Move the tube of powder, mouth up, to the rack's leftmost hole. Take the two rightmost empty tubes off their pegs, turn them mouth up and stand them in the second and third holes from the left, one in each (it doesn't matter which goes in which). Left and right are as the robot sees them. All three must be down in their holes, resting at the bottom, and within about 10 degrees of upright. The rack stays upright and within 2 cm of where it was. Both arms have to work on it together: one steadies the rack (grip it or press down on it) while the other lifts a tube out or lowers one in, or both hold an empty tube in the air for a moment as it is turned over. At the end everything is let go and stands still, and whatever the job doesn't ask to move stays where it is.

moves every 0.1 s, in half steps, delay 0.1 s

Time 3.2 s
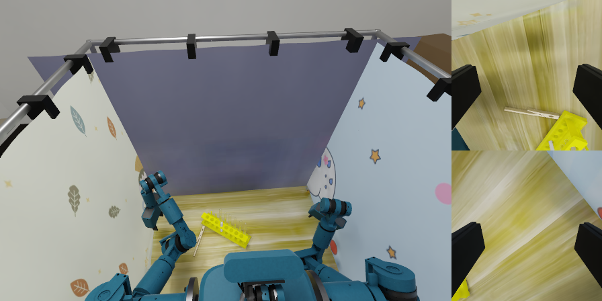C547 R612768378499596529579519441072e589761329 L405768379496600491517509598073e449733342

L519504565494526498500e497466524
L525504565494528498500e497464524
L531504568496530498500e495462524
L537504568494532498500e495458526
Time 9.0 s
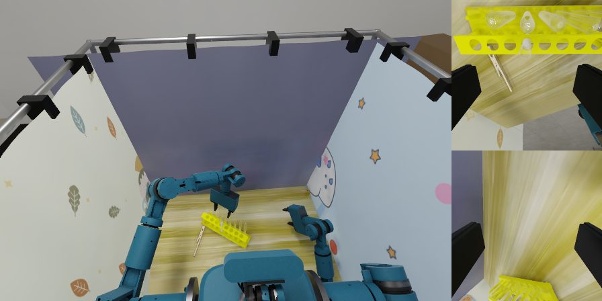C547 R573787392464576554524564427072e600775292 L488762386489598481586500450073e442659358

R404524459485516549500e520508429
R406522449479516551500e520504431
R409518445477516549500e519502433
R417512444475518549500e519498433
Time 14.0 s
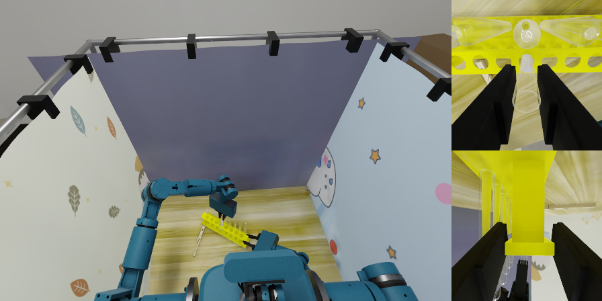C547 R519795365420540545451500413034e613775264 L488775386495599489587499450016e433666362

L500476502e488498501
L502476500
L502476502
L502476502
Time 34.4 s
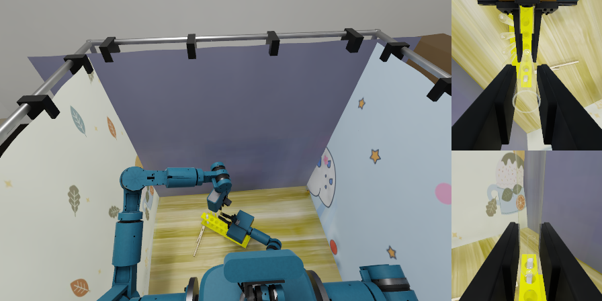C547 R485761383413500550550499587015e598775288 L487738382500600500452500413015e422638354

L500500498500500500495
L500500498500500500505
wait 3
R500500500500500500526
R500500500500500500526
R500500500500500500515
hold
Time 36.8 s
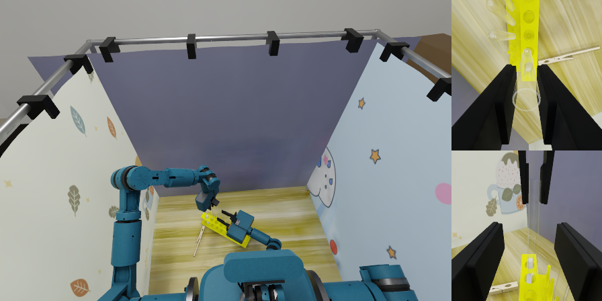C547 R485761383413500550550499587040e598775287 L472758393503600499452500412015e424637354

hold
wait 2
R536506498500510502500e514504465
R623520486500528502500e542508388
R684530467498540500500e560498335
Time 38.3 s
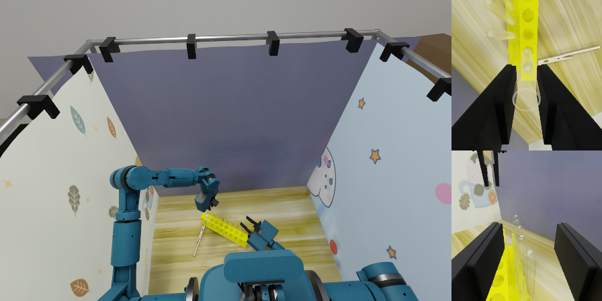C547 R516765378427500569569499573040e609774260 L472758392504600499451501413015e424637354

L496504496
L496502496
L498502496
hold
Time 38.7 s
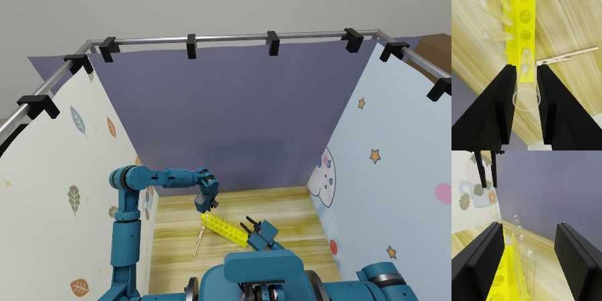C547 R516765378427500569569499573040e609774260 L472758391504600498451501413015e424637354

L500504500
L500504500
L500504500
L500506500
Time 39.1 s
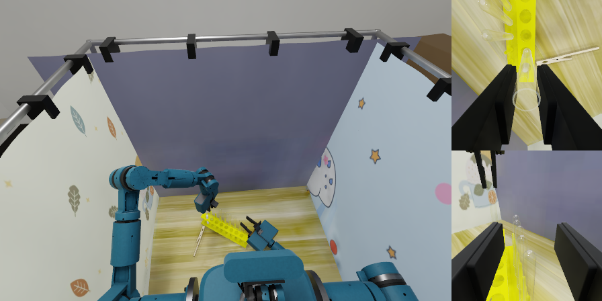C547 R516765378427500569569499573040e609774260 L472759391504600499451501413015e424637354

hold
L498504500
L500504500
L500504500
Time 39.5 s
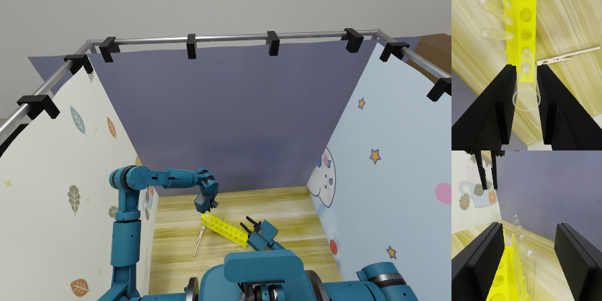C547 R516765378427500569569499573040e609774260 L471759391504600499451501413015e424637354

L500504500
L500504500
hold
hold
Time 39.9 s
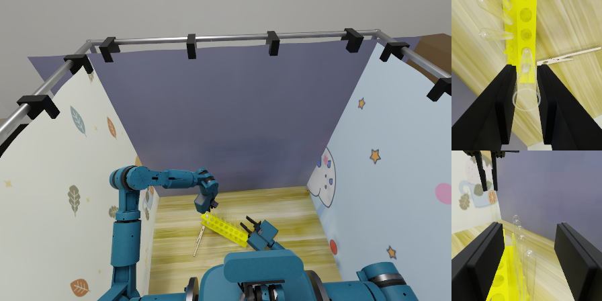C547 R516765378427500569569499573040e609774260 L471760391504600499452501413015e424637354

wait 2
R498504500 L498502502
R496510502 L498504504
R494516504500502500500 L498508502
R492518504e486498495 L498508500
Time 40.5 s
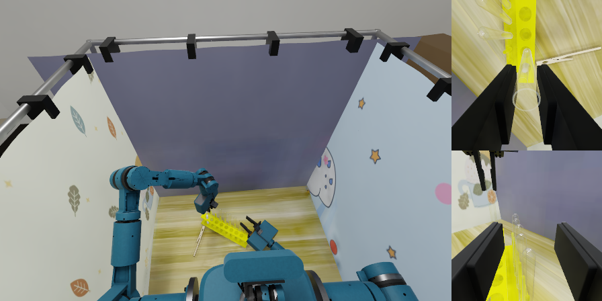C547 R516767379428500569569499572040e608774260 L471761391504600499452501412015e424638354

R492520504 L500508500
R496520506 L500508500
R494520506500502498500 L498510500
R494520508 L500510500
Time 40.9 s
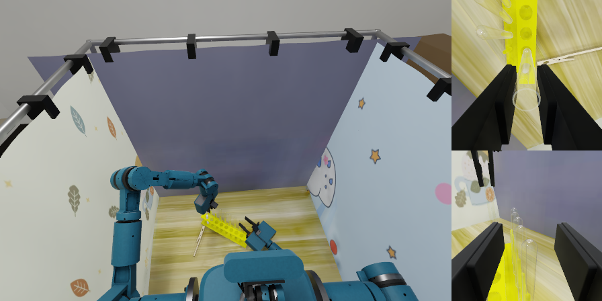C547 R515771380429500570570500571040e607775261 L471763391504600499452501412015e424639355

R494520506 L500516500
R494520506 L500522500
R494520506502502500500 L498526500
R496518506 L498526500
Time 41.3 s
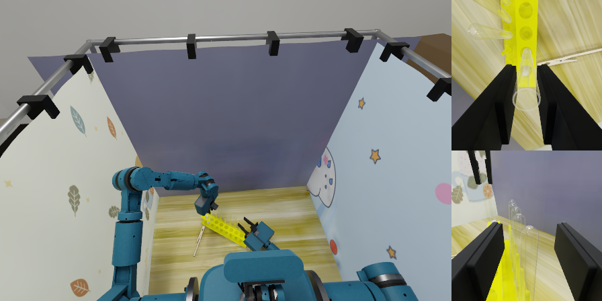C547 R513775381430499571571499570040e607775263 L471767391504600499452501413015e425641356

R496514504 L500520498
R496512504 L500520498
R496516504 L500526500
R496514504 L500520500
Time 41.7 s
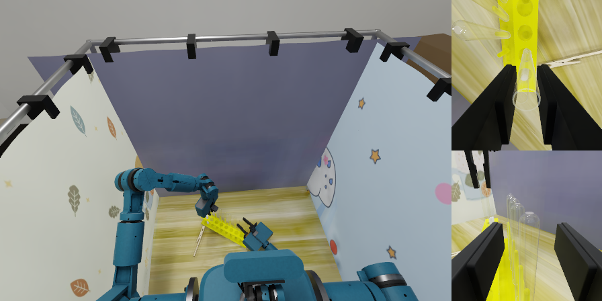C547 R512778382430499571571499570040e607775264 L471772391504600499452501413015e426644357

R498508504 L498520500
R498508502 L498526500
R498506502 L500520498
R498502502500502500470 L500520500
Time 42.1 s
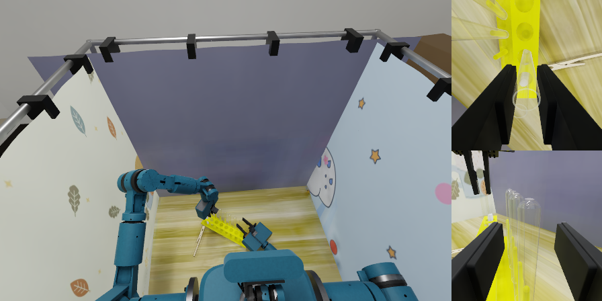C547 R512780383430499571571499570040e607775266 L471776391504600498452501412015e428648358

R500502500500502500470e492498494 L500526500
R500498500500500500482 L498518500
R500500500500500500494 L498510500
R500500500500500500495 L500510500
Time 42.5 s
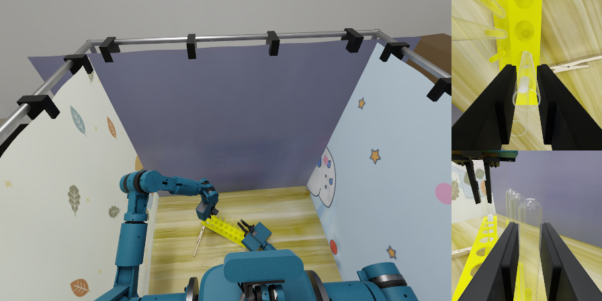C547 R511780383430499571571499570015e607775265 L471780391504600499452501412015e428650359

R500494498500500500495 L500508500498500500514e494512506
R500486500500500500505 L500502500498500500509e492510504
R500480500
R500474500
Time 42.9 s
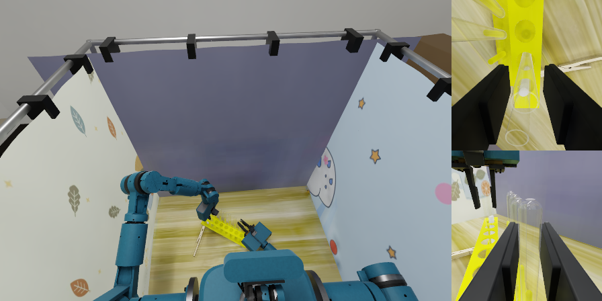C547 R511778382430499571571499570015e606775264 L471781391504600498451500413024e428652360

R500474500
R500474500 L500494500
R500472500 L500490500
R500472500 L500488500
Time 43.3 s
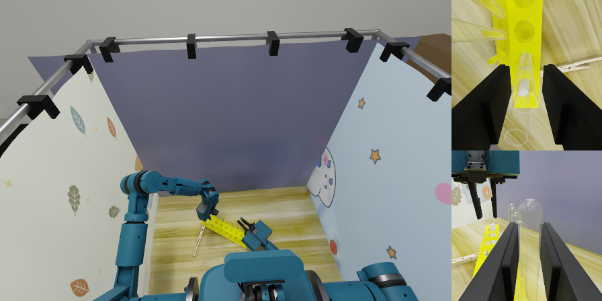C547 R511772382430499571571499570015e603775263 L471781391504600498451500413024e428651359

R500472500 L500482500
R500472500 L500476502
R500472502 L500474502
R500472502 L500474500
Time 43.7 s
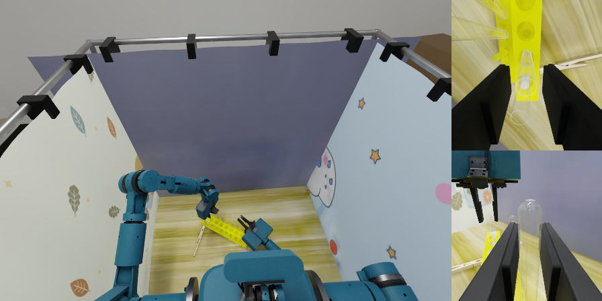C547 R511766382430499571571498570015e599774261 L471776391504600498452500412024e427648359

R500472500 L502474500
R500474500 L502474502
R500482500502500498500 L504474500502500502520
R502488500504500496500 L504474498502500502520
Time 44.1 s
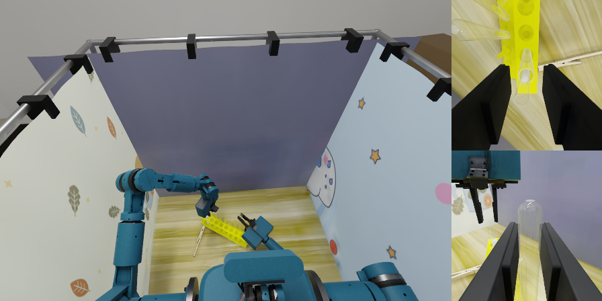C547 R511761382430499571571498570015e596773260 L471770392504600499452500412034e426645357

R502490500 L504474498500500500509e490490495
R500494500517500483500 L508476496e492490496
R500498500532500466500 L512476495
R500502498534500464500 L510474495502500502500
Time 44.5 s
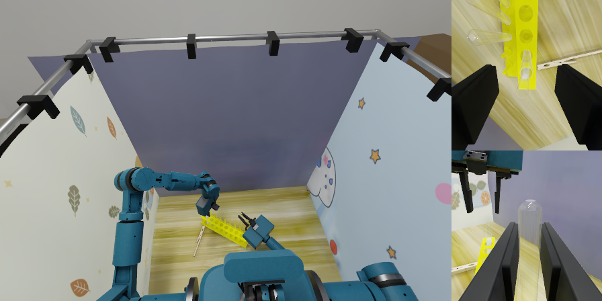C547 R512760383430500572570479568015e597774261 L473765391503600498452500412044e426641356

R500500500519500481500 L506486498
R500502500525500473500 L506486496
R500500500544500456500 L508478494
R498502498546500452500e531506518 L510474495
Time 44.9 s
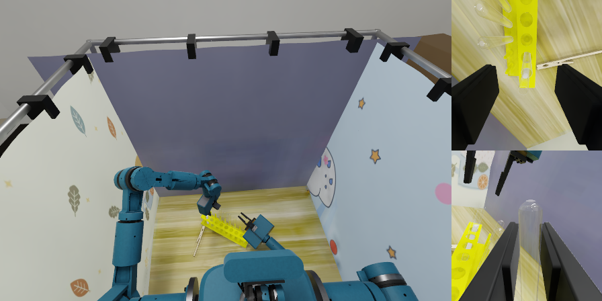C547 R512759383430499572561446558015e600774262 L474761390503600499452500412044e427639354

R500502500527500471500 L508486496
R500502500528500469500 L508486498
R500500500542500454500 L508478494500500502500
R500500500548500452500 L510474495
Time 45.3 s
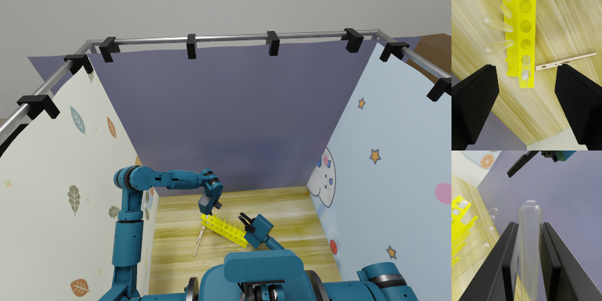C547 R511760382430500572540417538015e605775265 L476757388502600499452500412044e427636353

R502502500527500473500 L508486498
R500502500525500471500 L506486496
R500500500542500454500 L508478492
R502500500548500452500 L510474495502500502500e498492496
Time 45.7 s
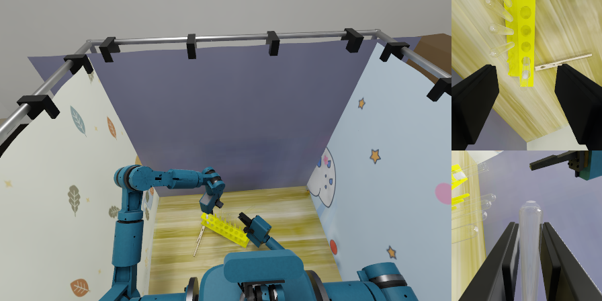C547 R511759382430499571513401512015e608775267 L478753387502600499452500412044e428634352

R500500500527500473500 L508486498e496500500
R500502500527500471500 L508486496
R500500500544500454500 L510478495
R502502500547500450500 L510476495
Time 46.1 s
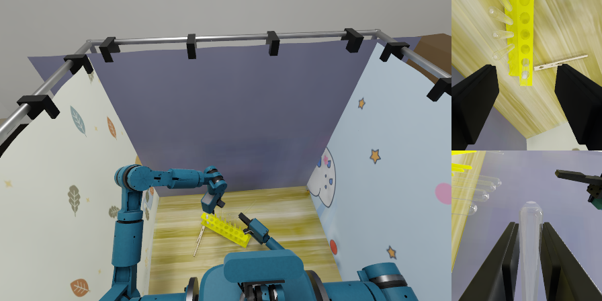C547 R511760382430499571483403482015e610776269 L480749386501600499452500412044e428632351

R502500500525500473500 L506484496
R502500502527500473500 L508484496
R500500502544500456500 L510478495500500502500
R500502500547502450500 L510476495
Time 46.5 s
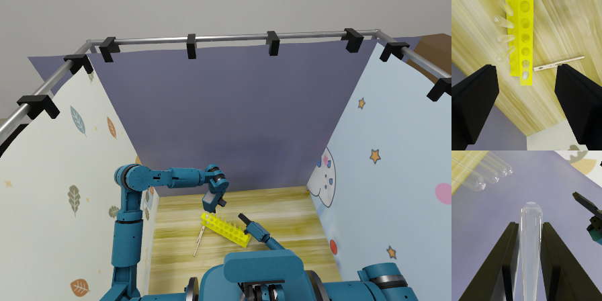C547 R511760382430499571457421457015e613776272 L481744385500600499452499412044e428630349

R500502500527500471500 L506486498
R496500500515500487500 L506486498
R492500498515502483500 L510478495
R490500495515500483500 L512474495
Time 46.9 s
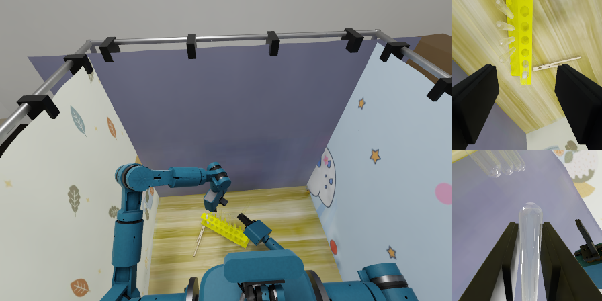C547 R510760382430500572443439445015e614776273 L483740384500600499452499412044e429629348

R494500496510498491500 L506486496
R488498497510500491500 L506490496e494504504
R478500497515502483500 L508488496e494504504
R472498495517500483500 L510488495
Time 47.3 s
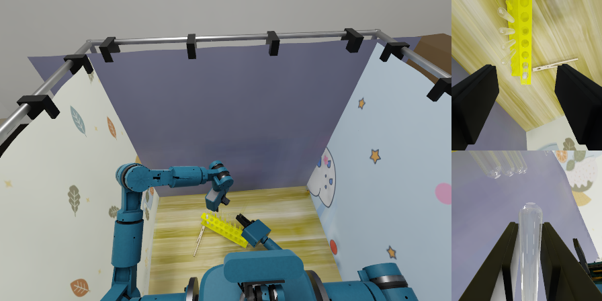C547 R507760381430500571437452439015e613776274 L485737383500600499452499412044e430627347

R472498495517500483500 L506494496
R474500497517500483500 L504500498
R474500497517500483500 L502500498
R484500497510500491500
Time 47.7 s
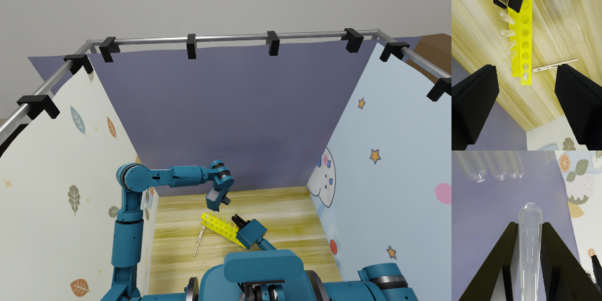C547 R501760380430500571432470433015e609776275 L486736383500600500452499412044e429627347

R482498497510500491500
R476500497515500485500
R474498495515500485500
R484498497510500491500 Le492510508
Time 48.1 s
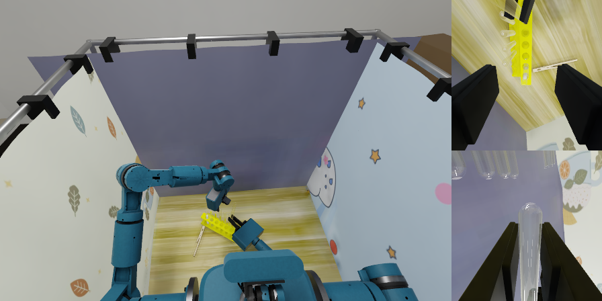C547 R497760379430500571430483431015e606776276 L486736383500600500452499412044e429628347

R484500501511500489500 Le492510508
R482502503513500485500e504500532
R482498503515500487500e504500532
R486498501513500489500
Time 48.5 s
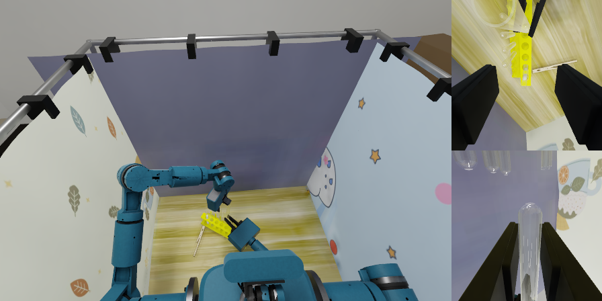C547 R493760379430500571429497430015e605776280 L486736382500600499452499412044e429628348

R488500505506500494500
R488500507
R490500507
R492498506e501498520
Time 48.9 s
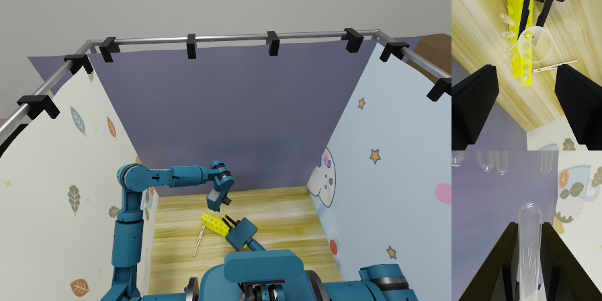C547 R490761380430500571429501430015e604776283 L486736382500600500452500412044e429628348

R492498506e503498524
R494500506 Le494508506
R494500506 Le492510508
R494498506
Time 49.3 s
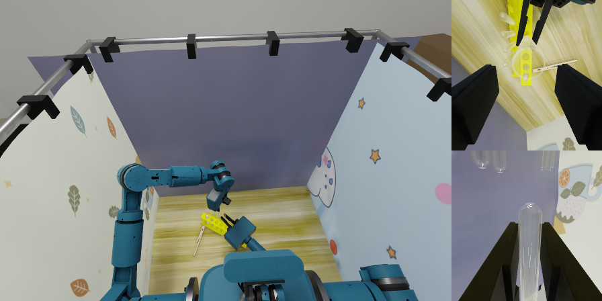C547 R489761382430500571429501430015e604775286 L486736382500600500452500412044e428629348

R494498504
R496500504e505498518
R496500504e509498522
R494498502
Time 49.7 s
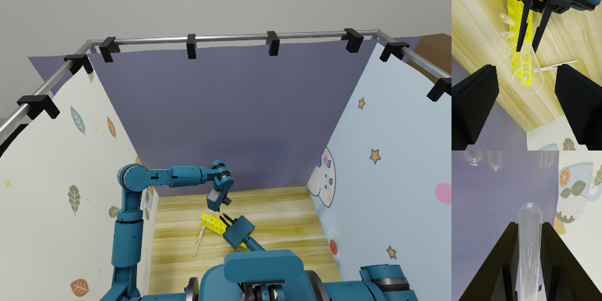C547 R487760382430500571429501430015e603775288 L486736382500600500452500412044e428629349

R496498502
R498500502
R498500504
R496500504e505498518
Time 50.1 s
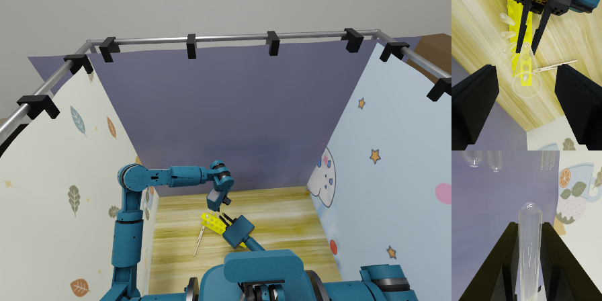C547 R487760383430500571429501430015e604775290 L486736382500600500452500412044e428629349

R496500502e507498518
R496500502
R498500504 Le494508506
R496498502 Le494510508
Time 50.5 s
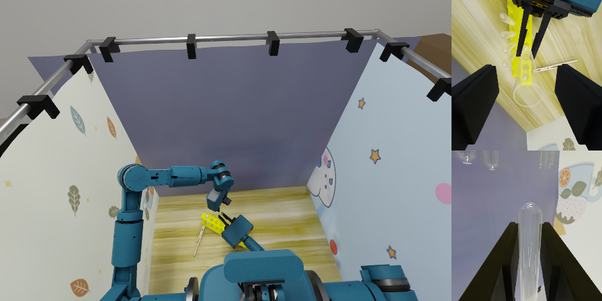C547 R486760383430500571429501430015e604775292 L486736382500600500452500412044e427630349

R496498502
R498500504
Re505498514
Re507498514
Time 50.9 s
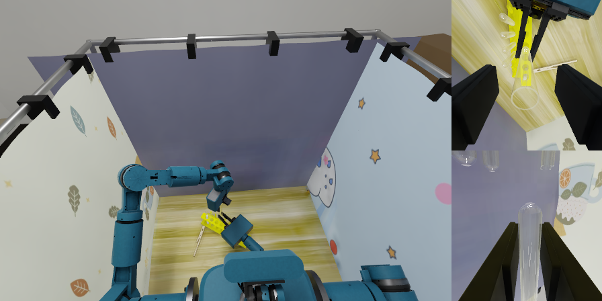C547 R485760384430500571429501430015e603774293 L486736382500600500452499412044e427630349

hold
hold
hold
L502500500500500500482
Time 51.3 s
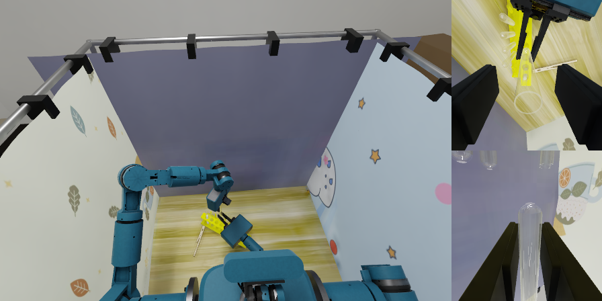C547 R485760384430500571429502430015e604774295 L486736382500600500452499412044e427631349

L504500498500500500482
L502500498500500500492
L500500498500500500482
L500500500500500500482
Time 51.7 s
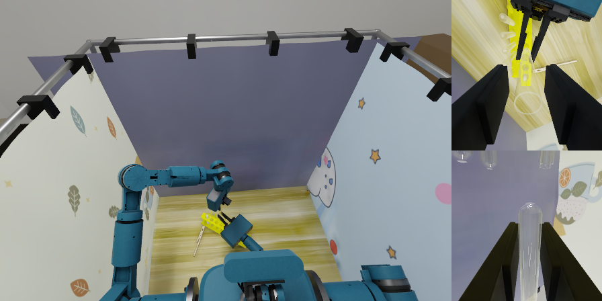C547 R485760384430500571429502430015e604774295 L486736382500600499452499412018e427631350

L500500500500500500492
L502500500500500500494
L502500500500500500494
L500500500500500500494
L500500500500500500504
hold
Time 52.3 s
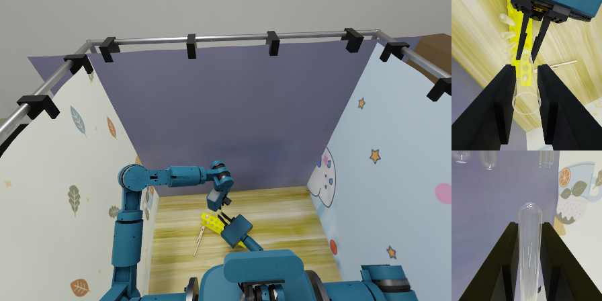C547 R485760384430500571429501430015e604774295 L487736382500600500452500412016e427631350

hold
hold
R500500500500500500526
R500500500500500500526
R500500500498500500515
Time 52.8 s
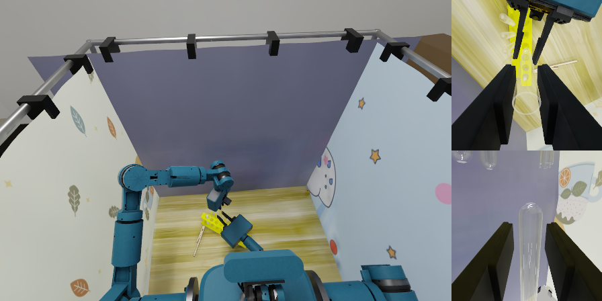C547 R485760384430500571429501430039e604774295 L487736382500600500452500412016e427631350

hold
hold
hold
hold
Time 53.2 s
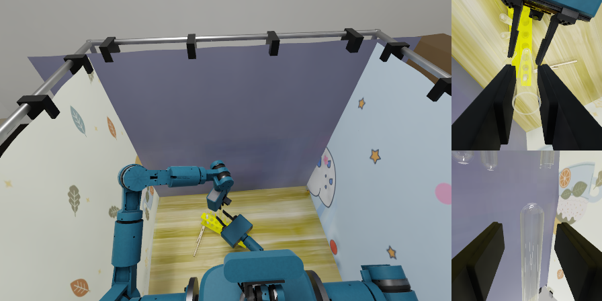C547 R485760384430500571429501430040e604774294 L487736382500600500452500412016e427631350

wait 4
R502500494e501502490
R511500481e504506468
R522500467498498500500e507508444
R532498460e510508424
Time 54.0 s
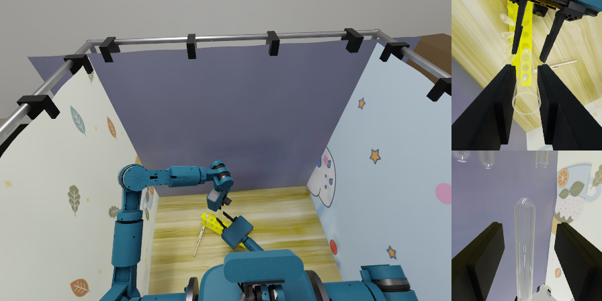C547 R487759380429500570430502429040e605775288 L487736382500600500452500412016e427631350

R540494454e510504412
R546492454e511500410
R546490460e510496416
R539488472500502500500e507494434
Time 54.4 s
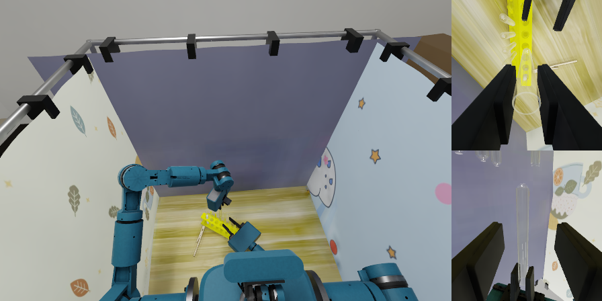C547 R496757370429500570430502429040e606776272 L487736382500600500452500412015e427631350

R525494483e504496460
R510498495e503498486
hold
hold
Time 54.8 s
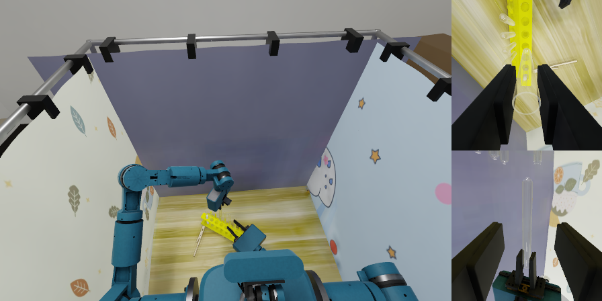C547 R499756368429500571429501429040e607775265 L487736382500600500452500412015e426632350

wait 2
Re493498490 L485544517e495520514
Re493498490 L454626542500500496500e480564539
L442642533498500496500e474572541
L465574510e487538521
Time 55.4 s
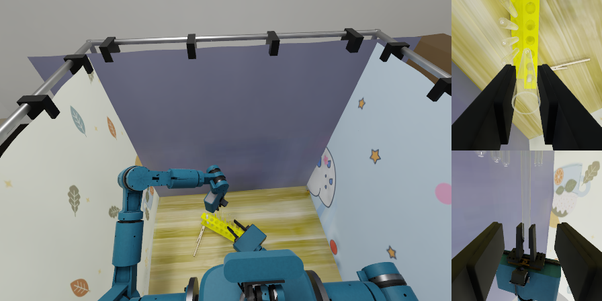C547 R500756369429501571429501429040e607775264 L479756388502600499452500412015e425638354

L492516500
hold
hold
hold
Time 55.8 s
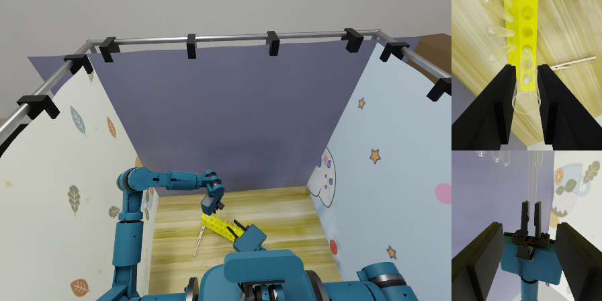C547 R499756369429501571429502429040e606775264 L479758388502600499452500412015e424642356

Re493498490 L500500498
Re493498490 L500502496
L498504496
L498504496
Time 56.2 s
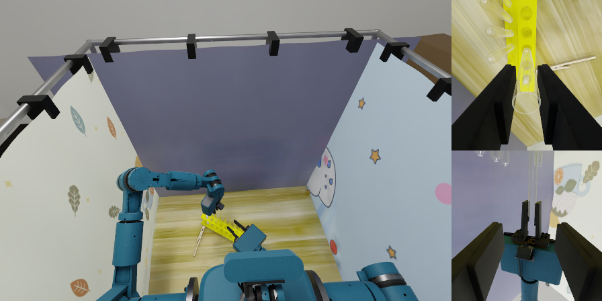C547 R499756368429501571429501429040e606775263 L479758387502600499452500413015e424642356

L500502496
hold
L500502500
L500504500
